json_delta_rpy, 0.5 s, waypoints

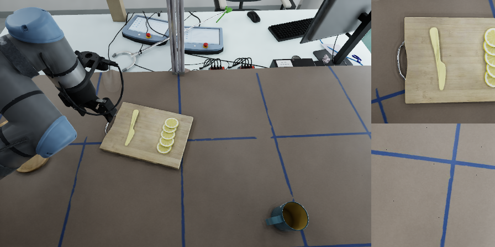R 459 -785 195, -6 -1 -100, 12 -99 0, 88. L 580 248 230, 0 0 -100, -32 -95 0, 88. Camera 230 -11 759, 51 -2 -86, -5 -100 0

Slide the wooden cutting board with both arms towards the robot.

{"left": {"position": {"x": 4.9, "y": -5.1, "z": -6.6}}}
